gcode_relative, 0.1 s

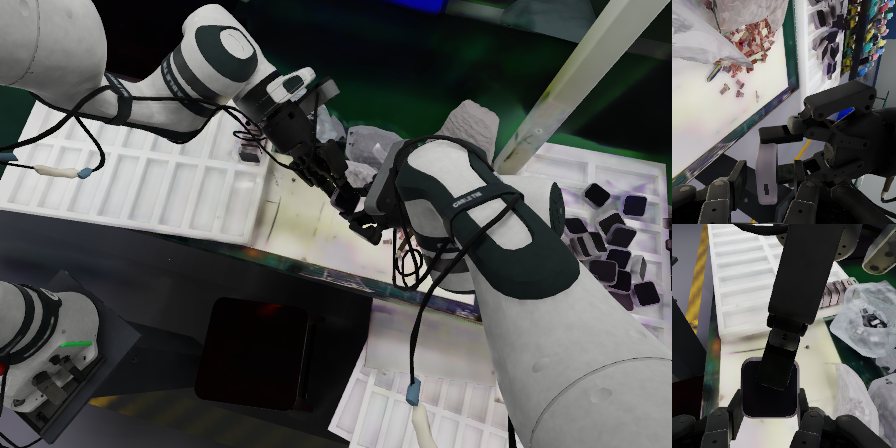R 494 47 163, -12 71 -69, 98 18 1, 47. L 493 72 180, -13 -85 -51, 10 -53 84, 44. Camera 245 -95 853, 27 20 -94, 58 -81 0

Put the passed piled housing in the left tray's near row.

T1 G91 G1 X0.0 Y0.0 Z0.0 A0.0 B0.0 C0.0 S6.8
T2 G91 G1 X0.0 Y0.0 Z0.0 A0.0 B0.0 C0.0 S4.0
